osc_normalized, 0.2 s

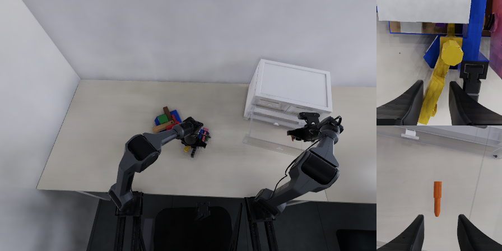R 301 -491 138, 25 0 -97, -6 -100 -1, 32. L 280 28 50, 2 4 -100, -35 -93 -5, 24. Camera -93 13 992, 46 2 -89, 3 -100 -1

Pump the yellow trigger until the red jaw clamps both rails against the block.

[0.000, 0.000, 0.000, 0.000, 0.000, 0.000, 0.35, 0.010, 0.021, 0.014, -0.007, 0.003, 0.001, 0.52]
